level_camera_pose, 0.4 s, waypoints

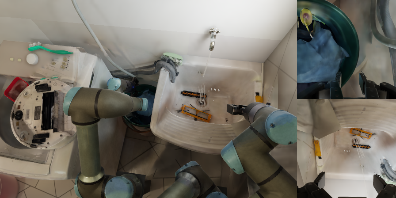R 278 781 253, 6 88 46, -99 -1 13, 88. L -213 1311 590, 33 89 31, 11 -36 93, 37. Camera 1929, -10 93 36, 99 11 0
R569695313506588546401499513088 L447828397533589531511464593037

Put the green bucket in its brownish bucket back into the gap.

R570695313506588546401499513088 L446825395533589531511464593036
